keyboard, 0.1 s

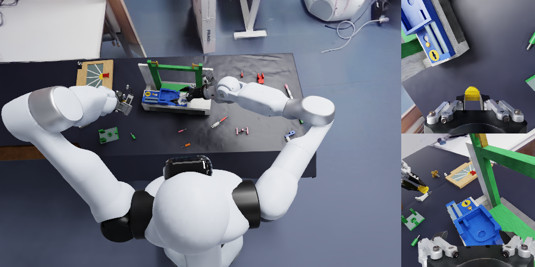R -134 1024 563, -81 55 21, 45 34 83, 89. L -384 1009 521, -9 90 43, -46 35 -82, 25. Camera 1167, -1 94 34, 100 1 0

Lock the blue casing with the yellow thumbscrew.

L> d7 f1 w5 k1 e4 j1 x25
